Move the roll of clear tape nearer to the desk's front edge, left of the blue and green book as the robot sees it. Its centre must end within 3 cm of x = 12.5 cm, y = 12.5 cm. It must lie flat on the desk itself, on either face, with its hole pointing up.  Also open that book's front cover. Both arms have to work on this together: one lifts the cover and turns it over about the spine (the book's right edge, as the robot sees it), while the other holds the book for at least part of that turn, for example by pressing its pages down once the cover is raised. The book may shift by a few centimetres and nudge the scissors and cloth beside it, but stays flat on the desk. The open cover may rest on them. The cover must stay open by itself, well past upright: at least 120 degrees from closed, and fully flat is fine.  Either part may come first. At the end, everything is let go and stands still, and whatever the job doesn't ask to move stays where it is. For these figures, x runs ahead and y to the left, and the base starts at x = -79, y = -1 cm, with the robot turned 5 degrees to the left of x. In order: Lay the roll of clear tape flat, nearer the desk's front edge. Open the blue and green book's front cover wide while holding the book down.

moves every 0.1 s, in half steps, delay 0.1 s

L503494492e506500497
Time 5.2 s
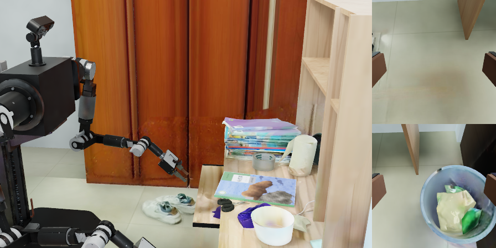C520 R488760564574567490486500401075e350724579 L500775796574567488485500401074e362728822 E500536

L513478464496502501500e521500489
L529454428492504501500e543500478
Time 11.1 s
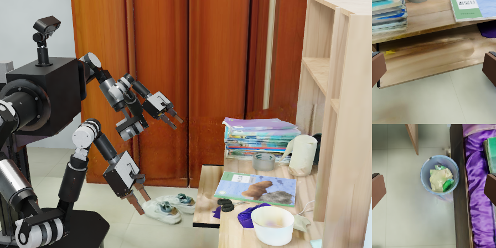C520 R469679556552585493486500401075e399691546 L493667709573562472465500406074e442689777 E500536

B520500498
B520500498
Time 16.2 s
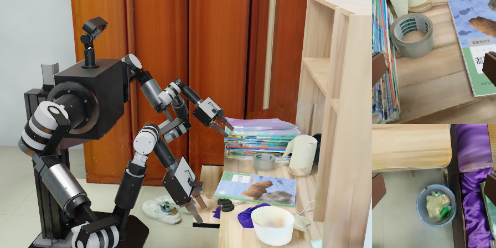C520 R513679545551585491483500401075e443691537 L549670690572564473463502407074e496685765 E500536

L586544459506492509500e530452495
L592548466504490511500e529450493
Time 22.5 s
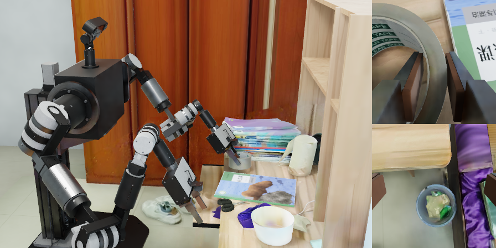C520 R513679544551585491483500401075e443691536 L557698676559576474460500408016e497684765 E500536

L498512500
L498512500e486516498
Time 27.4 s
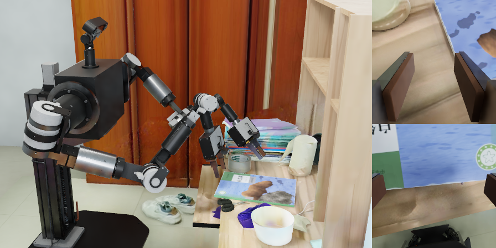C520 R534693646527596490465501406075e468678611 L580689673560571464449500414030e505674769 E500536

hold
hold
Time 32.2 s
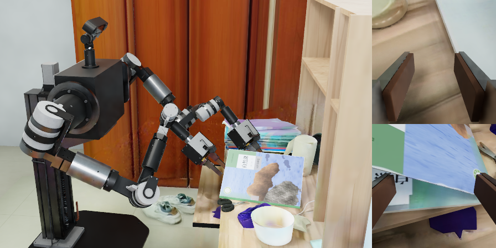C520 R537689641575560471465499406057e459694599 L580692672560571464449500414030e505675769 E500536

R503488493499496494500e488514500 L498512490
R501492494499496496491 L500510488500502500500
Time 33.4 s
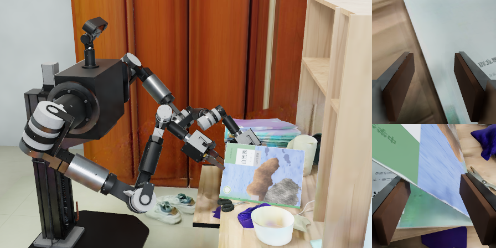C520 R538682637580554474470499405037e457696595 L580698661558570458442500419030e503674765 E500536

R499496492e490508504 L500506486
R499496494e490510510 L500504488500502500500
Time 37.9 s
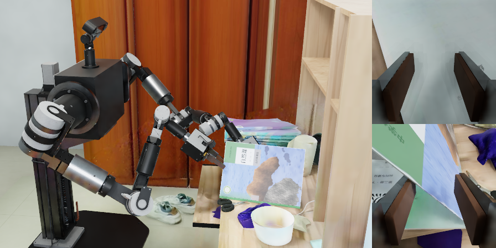C520 R537679633581554477473500404028e455698595 L580704653555569453436500423030e502673761 E500536

R497490484500500500493
R494488479500500500493
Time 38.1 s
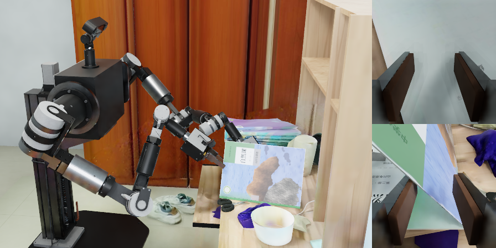C520 R537678632581555477473500404025e456698594 L580704653555569453436500423030e502673761 E500536

R495490481
R495492481500500500493
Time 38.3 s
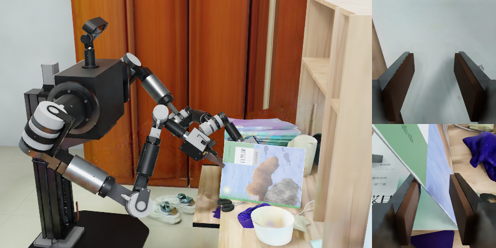C520 R536677630581555478473500404021e456698593 L580704653555569453436500423030e502673761 E500536

R494490477500500500493e493508493
R496492478e491508497
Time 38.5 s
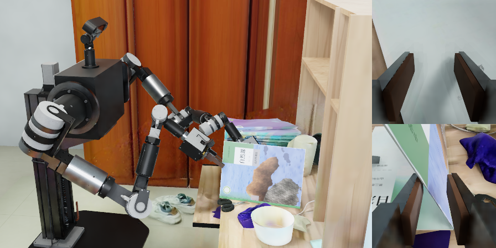C520 R536676627581555478473500404017e456698592 L580704653555569453436500423030e502673761 E500536

R494496479
R494496475502502500500
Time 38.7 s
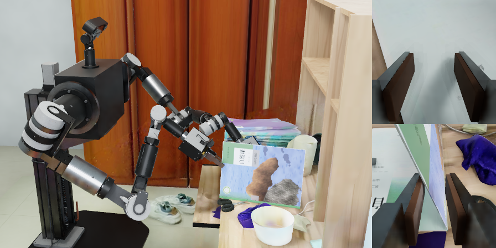C520 R535675625581555478473500404015e455699591 L580704653555569453436500423030e502673761 E500536

R495498483
R496500489504502499495
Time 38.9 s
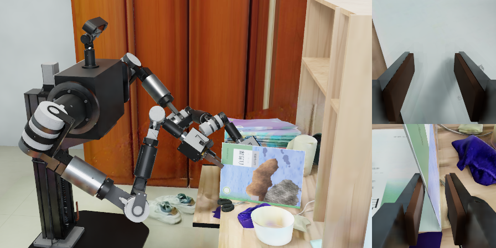C520 R534675623581555477472501404015e455699590 L580704653555569453436500423030e502673761 E500536

R498500488504502497495
R498500486506504497500
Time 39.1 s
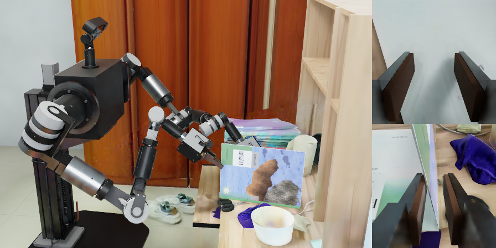C520 R534675622581554478472502404012e454699589 L580704653555569453436500423030e502673761 E500536

R496500487508506499500e487512506
R495502481510506498500e483514505
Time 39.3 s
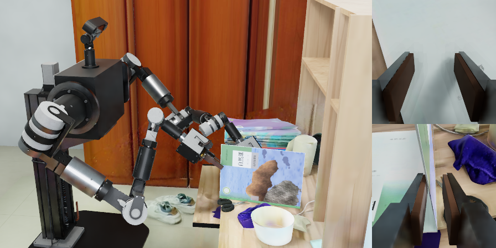C520 R534675620581554477470505405011e453700589 L580704653555569453436500423030e502673761 E500536

R494506477510506498500
R494506475510506498500
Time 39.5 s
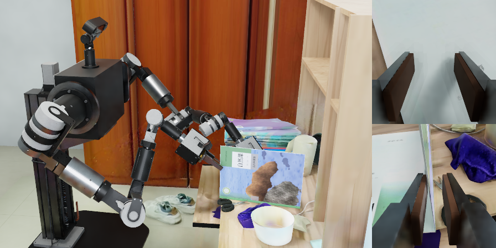C520 R533675618581554478468509406011e452702589 L580704653555569453436500423030e502673761 E500536

R494506475510508498500
R494508475512510498500
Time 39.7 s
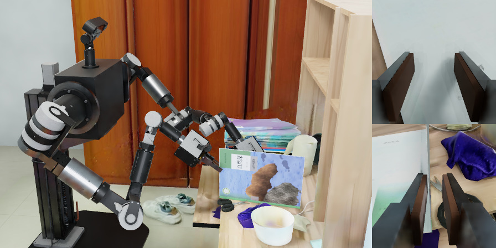C520 R533675615581555478466512407011e450703588 L580704653555569453436500423030e502673761 E500536

R494508479510510500500
R494510477510510500505
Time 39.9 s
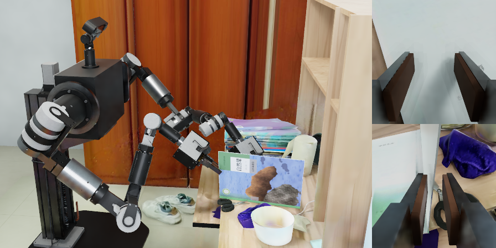C520 R532676613580555477463516409011e449704588 L580704653555569453436500423030e502673761 E500536

R494510477512510500505
R494510479510508500500
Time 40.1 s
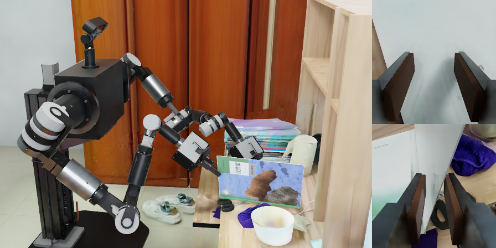C520 R531677610579556476459520411014e448705588 L580704653555569453436500423030e502673761 E500536

R496512478510510500500
R496516476513512502500
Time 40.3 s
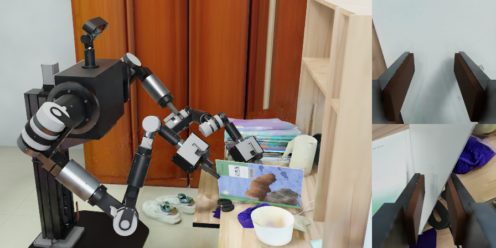C520 R531678608578557476456523413015e447706588 L580704653555569453436500423030e502673761 E500536

R497514480511510502500
R497516482511510504507
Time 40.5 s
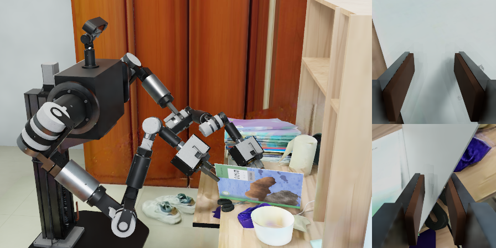C520 R530680605577559475453527416015e446707588 L580704653555569453436500423030e502673761 E500536

R497518480513512504507
R497516482511510502500
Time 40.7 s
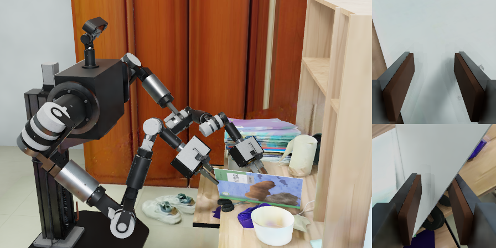C520 R530682603575561475449530419021e445707588 L580704653555569453436500423030e502673761 E500536

R497518484511510502507
R497520482513512504507
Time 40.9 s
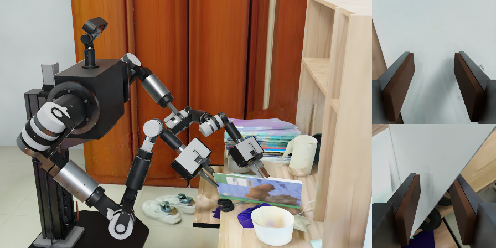C520 R530683602574563474445532423024e444708589 L580704653555569453436500423030e502673761 E500536

R497516484509510505500
R500518486509510503507
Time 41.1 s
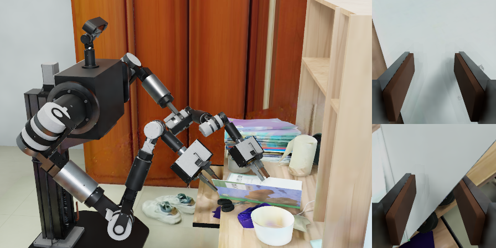C520 R529685600572564474443534426028e444708589 L580704653555569453436500423030e502673761 E500536

R502522486511512502507
R500520488509510505500
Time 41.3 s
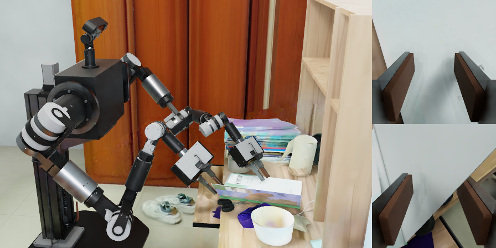C520 R529687598570566473439537430034e443709590 L580704653555569453436500423030e502673761 E500536

R500520490509510507512e502498498
R500524488511510506512e502498498
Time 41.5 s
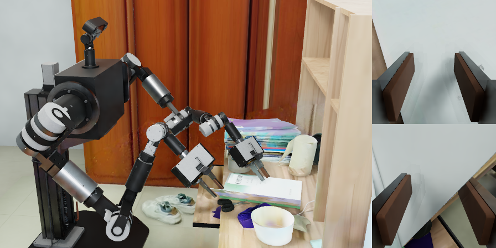C520 R529690597567569473435538434039e443709590 L580704653555569453436500423030e502673761 E500536

R501514492507506503500
R499516494505508505512
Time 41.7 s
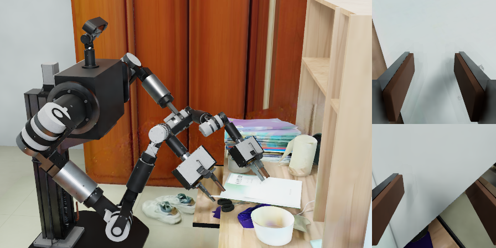C520 R529692596565571473432539437047e443709590 L580704653555569453436500423030e502673761 E500536

R501524494510510508512
R501516496507506505500
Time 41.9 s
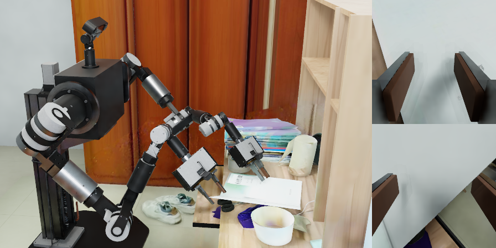C520 R529693595564572473430538439055e443709591 L580704653555569453436500423030e502673761 E500536

R488506502502502502508
R477504506500500500508
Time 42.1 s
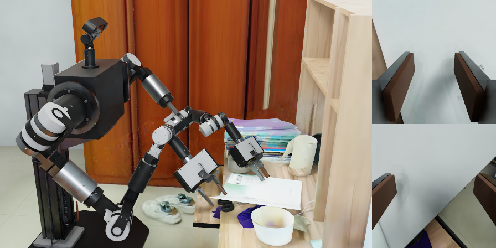C520 R529695595561574473428539442058e443709591 L580704653555569453436500423030e502673761 E500536

R479502508
R481498505501498504505 L497494505
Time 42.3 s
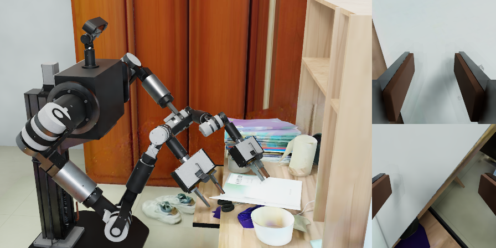C520 R527695596561574473428539442066e442709592 L580704653555569453436500423030e502673761 E500536

R483492505501498506505 L493484509
R485490505501498506500 L493480509
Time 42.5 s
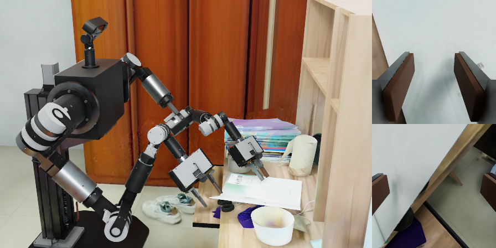C520 R524695596560576474428537442070e442709592 L580703654555570454436500423030e502673761 E500536

R487492504 L495482507
R489486504499496508500 L493480507500500498529
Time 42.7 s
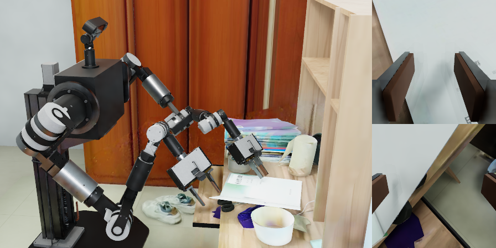C520 R523694596559577475427536441071e443708592 L579701654555570454436500423030e503673762 E500536

R489482504500494512500 L492476510500500498529
R490478504502496510500 L492476512500500500509
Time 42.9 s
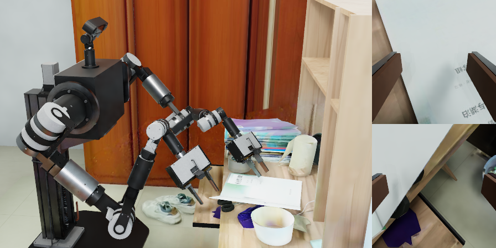C520 R521693597556579475427533440071e445707592 L578699655555569454436500423049e503673763 E500536

R494486503501498506500 L495484507
R492486503499496508500e524480488 L497484507500500500515
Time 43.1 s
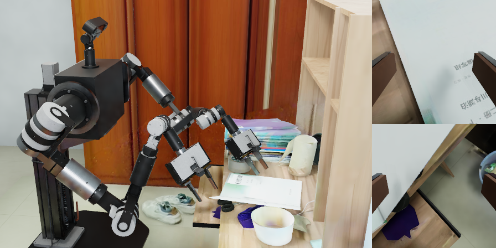C520 R520691597553581477427531439071e449704592 L577696656555569454436500423059e504673764 E500536

R488484502500494512500e530474487 L493478509500500500515
R490480502500494510500 L492474510500500500505
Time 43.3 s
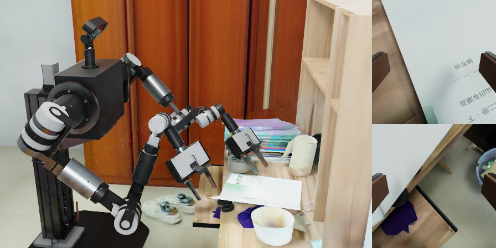C520 R519689598550583478427528438071e451702591 L577695657555569454436500423071e504673764 E500536

R492486503501498506500 L495484505
R498494500 L500494502
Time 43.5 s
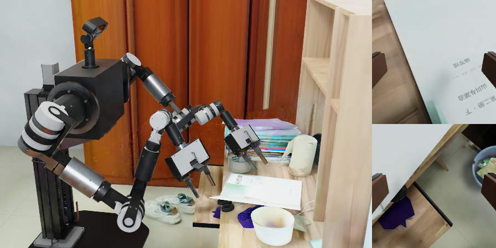C520 R518688598548585479427525437071e454699591 L576692658555570454436500423073e504672765 E500536

hold
hold
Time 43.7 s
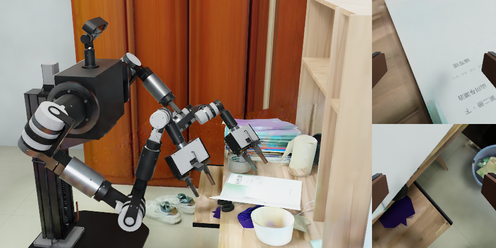C520 R517687598548585479427525437071e454699591 L576692658555570454436500423073e505672765 E500536

hold
hold
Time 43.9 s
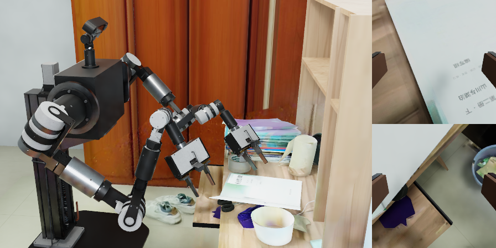C520 R517687598548585479427525437071e454699591 L576692658555570454436500423073e505672765 E500536

hold
hold
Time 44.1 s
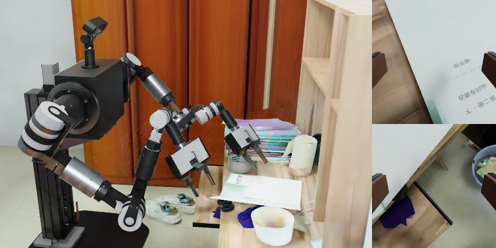C520 R517687598548585479427525437071e454699591 L576692658555569454436500423073e505672765 E500536

hold
hold
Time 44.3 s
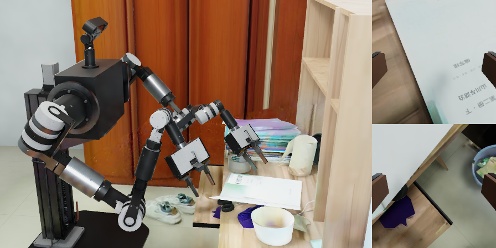C520 R517687598548585479427525437071e454699591 L576692658555569454436500423073e505672765 E500536

hold
hold
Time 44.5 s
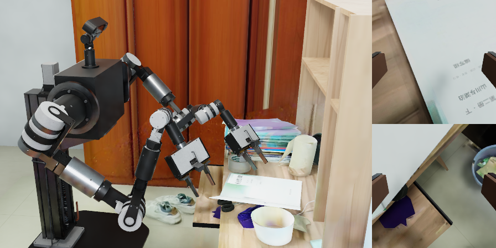C520 R517687598548585479427525437071e454699591 L576692658555569454436500423073e505672765 E500536

hold
hold
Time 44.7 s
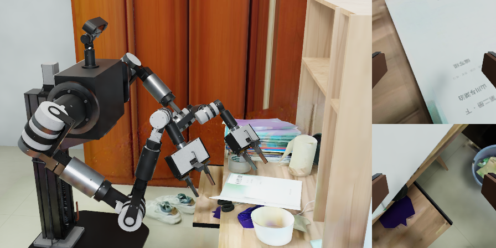C520 R517687598548585479427525437071e454699591 L576692658555569454436500423073e505672765 E500536

done
